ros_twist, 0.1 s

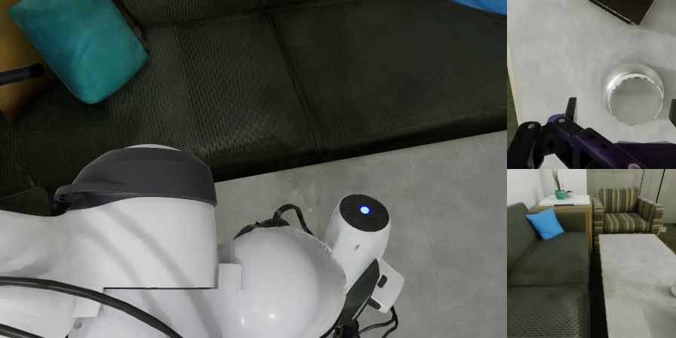R 583 -39 97, -5 -5 -100, 22 97 -6, 89. Camera 315 -312 1093, 21 52 -83, 92 -38 0

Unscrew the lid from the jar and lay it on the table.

twist: {linear: {x: 0.000, y: -0.001, z: -0.029}, angular: {x: 0.01, y: 0.04, z: -0.03}}
gripper: {position: 0.089}
